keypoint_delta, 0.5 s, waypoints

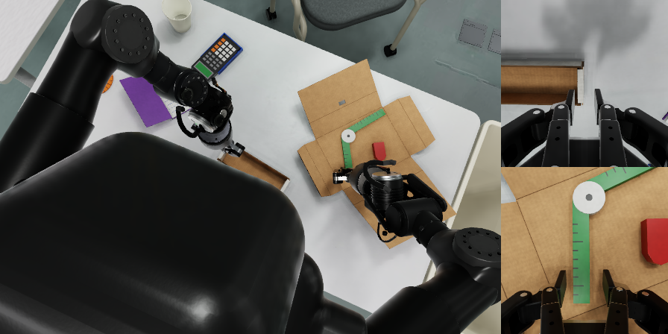R 265 1030 162, -3 95 31, 100 0 8, 44. L -74 976 215, 2 100 -2, -85 3 53, 25. Camera 1047, 0 99 16, 100 0 0

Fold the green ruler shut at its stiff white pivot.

R502499500520500501478500498 L500500500496500503504500498
